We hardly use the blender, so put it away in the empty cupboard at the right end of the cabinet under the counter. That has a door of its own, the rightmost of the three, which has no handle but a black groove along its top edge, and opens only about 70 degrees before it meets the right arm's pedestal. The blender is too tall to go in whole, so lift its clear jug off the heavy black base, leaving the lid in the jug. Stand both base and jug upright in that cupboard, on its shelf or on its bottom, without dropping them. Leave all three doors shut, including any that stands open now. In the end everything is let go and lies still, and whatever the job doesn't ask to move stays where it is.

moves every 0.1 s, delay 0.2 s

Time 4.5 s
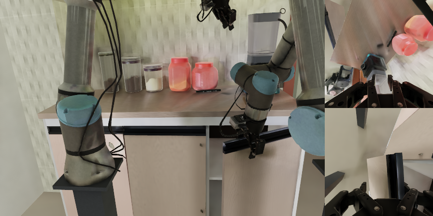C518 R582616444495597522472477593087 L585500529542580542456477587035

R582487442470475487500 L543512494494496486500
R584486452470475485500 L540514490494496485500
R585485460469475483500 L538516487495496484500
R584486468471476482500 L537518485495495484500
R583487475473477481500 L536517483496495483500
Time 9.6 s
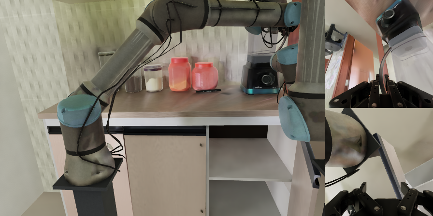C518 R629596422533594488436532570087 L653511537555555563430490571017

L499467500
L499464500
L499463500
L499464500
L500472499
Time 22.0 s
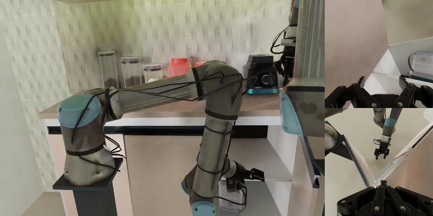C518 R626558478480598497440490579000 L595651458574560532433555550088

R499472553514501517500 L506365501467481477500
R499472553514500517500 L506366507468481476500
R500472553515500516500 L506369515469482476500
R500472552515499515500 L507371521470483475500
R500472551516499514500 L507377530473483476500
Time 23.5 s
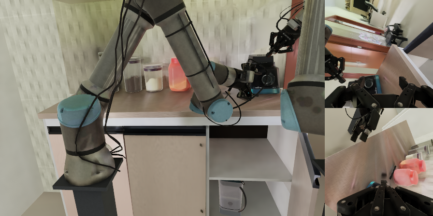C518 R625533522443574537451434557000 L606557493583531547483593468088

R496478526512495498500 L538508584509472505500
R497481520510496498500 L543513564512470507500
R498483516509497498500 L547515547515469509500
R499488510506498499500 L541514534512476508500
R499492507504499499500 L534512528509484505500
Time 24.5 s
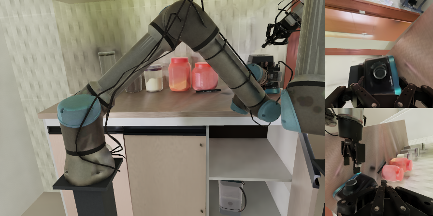C518 R625525532443568545447427543000 L626561525552526581487597478088

L501500502
hold
hold
hold
hold
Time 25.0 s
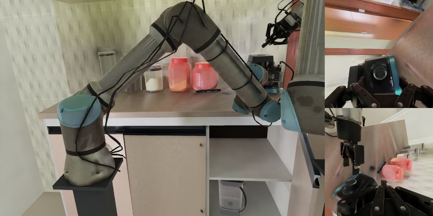C518 R625524532443568545446427542000 L627562525552525582487597478088

hold
L506502511499500500481
L512504522499500500481
L518507530499500500481
L521509535
L519509531499500501493
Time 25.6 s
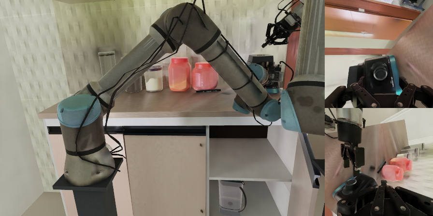C518 R625524532443568545446427542000 L628562528551526582487597478073

L517508527
L512506518500500500460
L507504511500501500460
L504502506500501500460
L502501502500501500460
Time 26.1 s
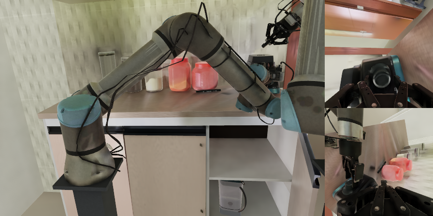C518 R625524532443568545446427542000 L633564537551527582486596477066

L501501501500500500460
L501501500500500500460
L500501500500500500460
L500501500500500500460
hold
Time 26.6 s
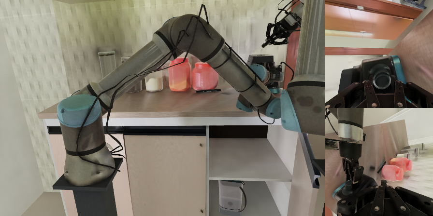C518 R625524532443568545446427542000 L634564537552526582486596477048

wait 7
L499498499
L498496498
L493496495
L489496493501500501490
L481496488502500500490
L475496483504500500490
L467495478505500500490
L461496475507499499490
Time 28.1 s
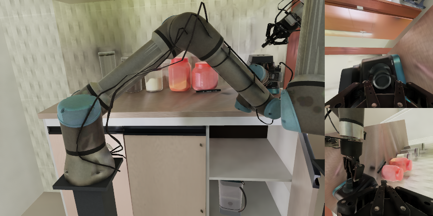C518 R624524532443568545446427542000 L630564535551526582486597478048

L455496471508498499490
L451496468509498499490
L448495466508497499490
L446496464507497500490
L445496464506496501490
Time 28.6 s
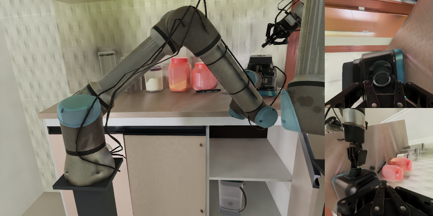C518 R624524532443568545446427542000 L619564528551520584486598485047

L444496464505495501490
L446496465504494501490
L447496467504494501490
L451496469503494501490
L454496471503494501490
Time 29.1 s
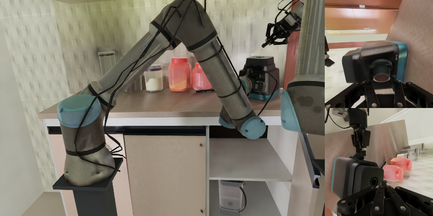C518 R624524532443568545446427542000 L602564517546515587485598490047

L460497474502494501490
L465498477502494500490
L473498482502495500490
L479498486501496500490
L486497491
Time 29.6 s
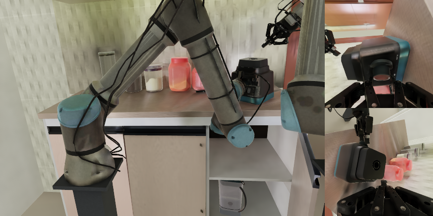C518 R624524532443568545446427542000 L589564509540514591484598492046

L491497495
L495497497
L498497498
L499497499
L499497499
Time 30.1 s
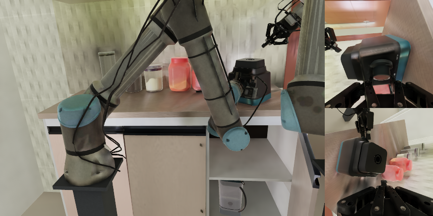C518 R624524532443568545446427542000 L586564507538514591484598492046

L500498499
hold
hold
hold
hold
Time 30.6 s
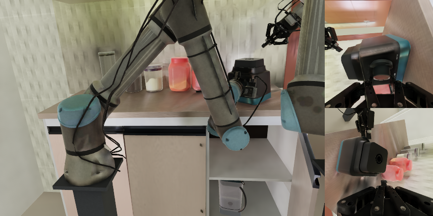C518 R624524532443568545446427542000 L586563507538513592484598492046

R498511505500506500500 L501500500500501500520
R496522510499511499500 L500500500500501500520
R494532511499514499500 L500500500500500500520
R493536512499515499500 L500501500500500500520
R493536508499512499500 L500501503501501500514
R493535504500509499500 L501502506501502500500
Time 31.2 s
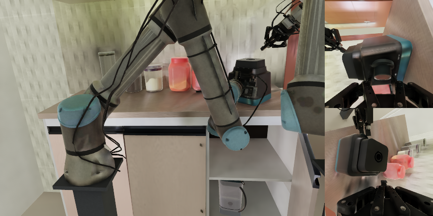C518 R624530534447569549450428548000 L586563507539513591485599492066

R493532500500506499500 L502502508501503500500
R493531498500503500500 L503503509501504500500
R495523497 L503503510501504500500
R496515498 L503503510502505501500
R496508497 L502503508501504501460
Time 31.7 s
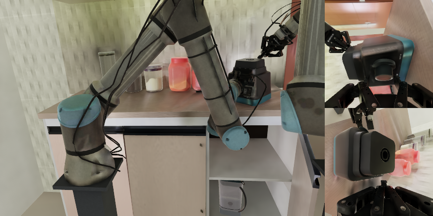C518 R622539535451570553453428552000 L586563508541512590485599493066

R496504497 L502502506501503501460
R495502496 L501502503501501500460
R495500496 L501502502
R495500496 L501502501500500500460
R495500496 L500502501500500500460
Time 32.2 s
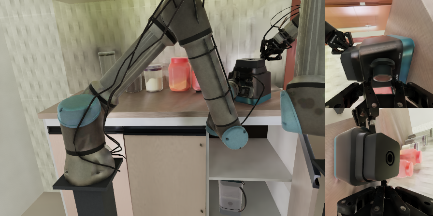C518 R621542534451570553453428552000 L587563510544511589485599495049

R496500496 L500501501500500500460
R496500496 L500501501500500500460
R496499497 L500499500
R496498497 L501496500
R496494498 L501492499
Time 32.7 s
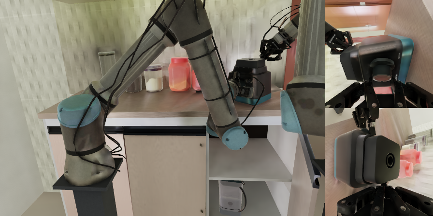C518 R620542533452570553453428551000 L587563511544511589485599495047

R496490498 L501488499
R496485498 L501483499
R496481498 L501479499
R496484498 L500482499
R496489498 L500486500
R496493498 L500491499
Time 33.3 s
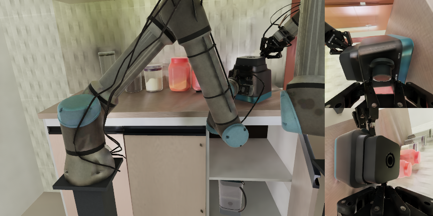C518 R620538533452570553453428551000 L587560511544511589484599495047

R496496498 L500494500
R497498498 L501495499
R497499498 L501496499
R497499498 L501496499
R497499498 L501497499
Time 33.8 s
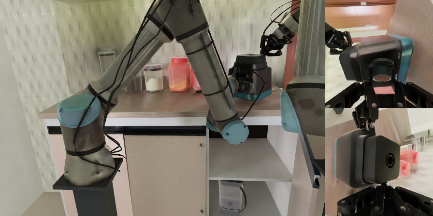C518 R620537533452570553453428552000 L587559511544511589484599495047

R497499498 L501497500
R497499498 L500497500
R497499499 L500497499
R497500499 L501496499
R497500499 L501496499
R497500499 L501497499
R497500499 L501497499
R495498497500501501500 L498495498
R493496494501501502500 L495493497
R490489486502504502500 L490486492500501500490
R488483478502507502500 L485480488501503500490
R486477465501511502500 L480474480501505500490
R484473454500515501500 L476470473501507500490
R483473441499518500500 L473469465501510500490
R481474431498521499500 L470469459501512499490
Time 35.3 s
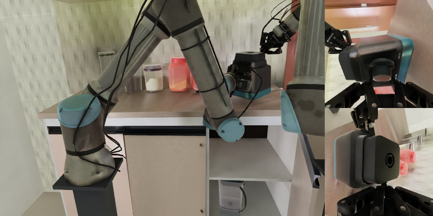C518 R618533528454568557457427553000 L584555508546511588484599496047

R479477422496523499500 L468473453502513499490
R477481414495525498500 L467477449502515499490
R476488408494527499500 L467483445502516499490
R476494404494528499500 L468488443502517499490
R476502402494529499500 L471497442502518499490
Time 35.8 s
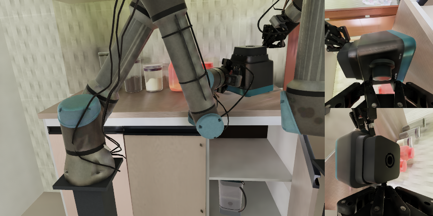C518 R612525505471571565471429564000 L573547494557510582483599500047

R477509401494529499500 L474503442502518499490
R480519402495529499500 L479513443502518499490
R482526404495528500500 L483521445502518499490
R485538410496527500500 L489533449501517499490
R487547415497525501500 L494543452501516499490
